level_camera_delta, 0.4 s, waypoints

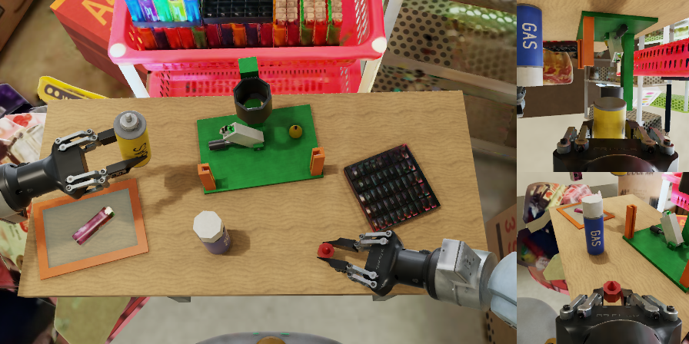R 73 779 146, -77 57 27, 35 2 94, 24. L -210 666 285, 94 1 34, -34 -1 94, 44. Camera 1364, -4 94 34, 100 4 0

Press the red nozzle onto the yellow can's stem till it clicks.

R394399558499503508476 L500500500500500500456
